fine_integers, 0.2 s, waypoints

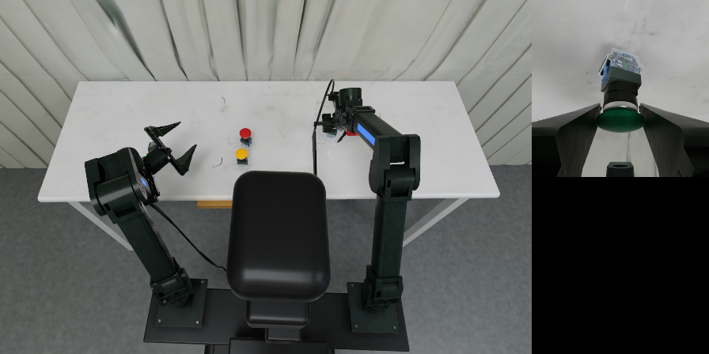R 571 -193 99, 56 6 -83, -10 99 1, 39. L 430 278 200, 77 -64 1, -37 -45 -81, 83. Camera -125 40 974, 48 0 -88, 2 -100 2
57071,-19312,9892,-1245,25398,497,3876,43018,27777,20050,-14274,15345,-20922,8285

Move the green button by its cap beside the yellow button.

57166,-19296,10093,-1246,25365,496,0,43040,27803,20053,-14282,15332,-20905,8380
